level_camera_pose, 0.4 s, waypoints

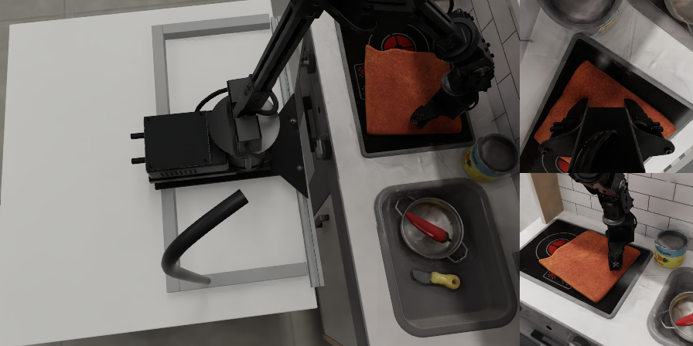R 277 623 283, 3 100 1, -78 3 -62, 45. Camera 695, 0 96 28, 100 0 0
R569656321503600501422503438045

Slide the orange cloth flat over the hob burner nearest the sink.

R570657317501600500421501438047
